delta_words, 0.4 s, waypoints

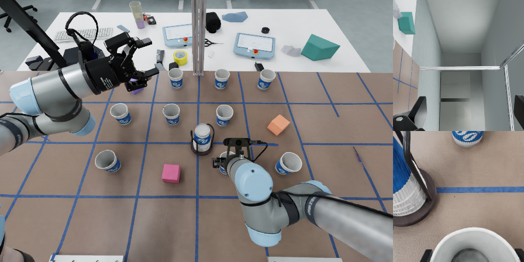R 128 657 244, 0 87 50, 100 0 0, 80. L -112 305 405, 87 0 50, 0 -100 0, 88. Camera 734, 0 87 49, 100 0 0

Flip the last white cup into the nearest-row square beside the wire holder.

R left 1 up 7 away 1 tipaway 0 open 8 L close 1
